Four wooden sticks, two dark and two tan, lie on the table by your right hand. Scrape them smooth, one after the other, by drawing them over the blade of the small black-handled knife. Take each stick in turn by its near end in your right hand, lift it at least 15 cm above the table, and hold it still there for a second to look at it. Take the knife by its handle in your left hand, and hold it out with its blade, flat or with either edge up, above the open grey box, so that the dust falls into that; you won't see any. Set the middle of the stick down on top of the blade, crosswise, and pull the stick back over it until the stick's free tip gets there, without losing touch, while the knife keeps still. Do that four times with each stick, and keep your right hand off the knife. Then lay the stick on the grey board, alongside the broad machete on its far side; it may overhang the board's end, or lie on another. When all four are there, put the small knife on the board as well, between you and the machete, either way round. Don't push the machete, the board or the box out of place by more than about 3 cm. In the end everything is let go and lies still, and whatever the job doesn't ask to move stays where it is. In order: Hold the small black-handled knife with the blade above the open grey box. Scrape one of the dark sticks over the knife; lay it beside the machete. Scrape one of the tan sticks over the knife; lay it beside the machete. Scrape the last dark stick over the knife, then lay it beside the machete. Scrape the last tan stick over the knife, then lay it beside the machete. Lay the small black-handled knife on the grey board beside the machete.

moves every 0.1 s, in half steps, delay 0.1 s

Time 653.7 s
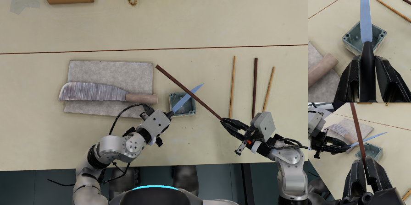C580 R544675271426539554560502580006e579659200 L510693274560559554566501425020e454685235

R465576521
R477558511
R484548506
R493538501498500495500
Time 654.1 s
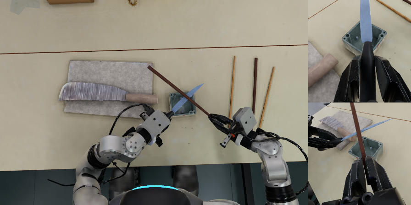C580 R540686273426541554560502580006e578664204 L510693274560559554566501425020e454685235

R493530501495498491500
R503518495497498492500
R511508487
R526508477
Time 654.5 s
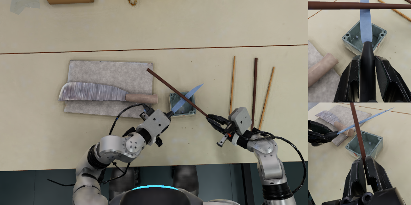C580 R540689273428544553560502580006e577664203 L510693273560559554566502425020e454685235

R535506473499498497500
R546506469500498496500
R550508464
R557512459502498496500
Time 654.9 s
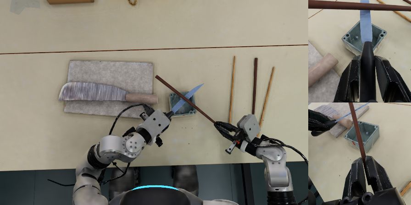C580 R549692266429547552560503580006e577663197 L510693274560559554567501425020e454685235

R561514456502498496500
R564514455501498494500
R563516452501498494500
R559516455
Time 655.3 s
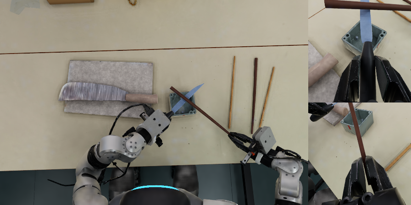C580 R559694259430549552560501580006e576662193 L510693274560559554567501425020e454685235

R557516456500498496500
R549512462498498495500
R541508464496498494500
R524486478
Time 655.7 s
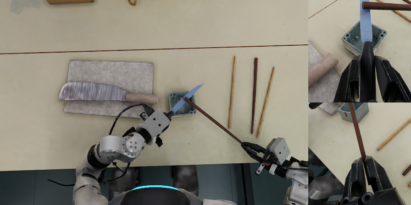C580 R569696252431551551560500580006e576660192 L510693274560559554567501425020e454685235

R510466489e511458490
R465458523e513454495
R425462555505500504500
R393472575505500507500
